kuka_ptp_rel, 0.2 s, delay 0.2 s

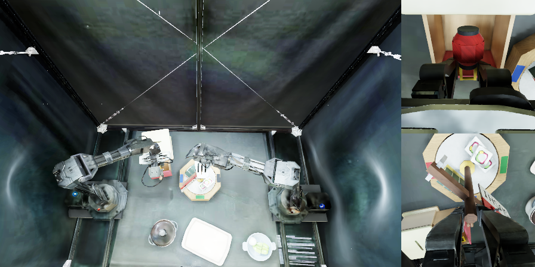R joints -15 21 -29 1 96 167, 116 -13 237, 0 1 -100, -100 2 0, 15. L joints 37 -2 28 -10 68 118, 160 205 120, -17 -3 -98, 19 -98 0, 23. Camera -206 -10 1247, 44 0 -90, 2 -100 1

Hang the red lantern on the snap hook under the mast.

R: GRIP(0.0)
L: PTP_REL {A1 2.44, A2 2.96, A3 -2.95, A4 -6.16, A5 1.53, A6 1.06}
L: GRIP(11.4)
